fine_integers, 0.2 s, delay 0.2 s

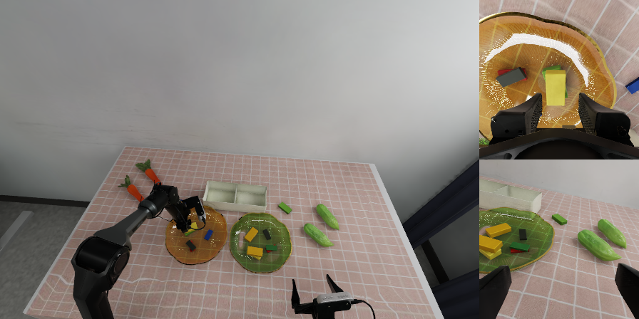R 179 -274 133, 95 10 -30, 16 -97 17, 100. L 378 173 71, 7 -14 -99, 90 44 0, 45. Camera -41 -44 903, 68 3 -73, 7 -100 3
17852,-27430,13317,24684,3618,18377,9980,37784,17328,7069,15835,25465,-1266,4504

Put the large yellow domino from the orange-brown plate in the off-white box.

17853,-27431,13319,24683,3618,18377,9980,37808,16844,6956,15931,25418,-1405,4528
